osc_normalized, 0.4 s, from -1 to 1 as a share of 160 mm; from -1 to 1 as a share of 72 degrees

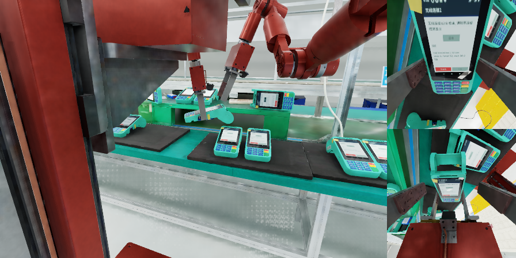R 395 -68 182, -13 32 -94, -93 -37 0, 93. L 374 -3 113, 6 -15 -99, -92 -39 0, 73. Camera -317 -246 284, 88 36 -30, 38 -93 0

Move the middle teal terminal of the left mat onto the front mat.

[0.008, 0.013, -0.049, -0.005, 0.012, 0.006, -0.99, -0.003, -0.001, -0.002, -0.006, 0.003, -0.007, -0.17]
